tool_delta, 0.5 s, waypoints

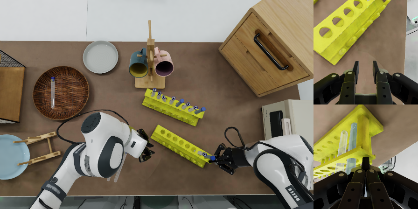R 261 793 -120, -62 75 -23, 34 -1 -94, 0. L -6 782 -69, 48 83 -29, 13 -39 -91, 28. Camera 897, 2 99 16, 100 -2 0

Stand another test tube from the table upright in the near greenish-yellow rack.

R508506509499501499499 L394495496512455437504
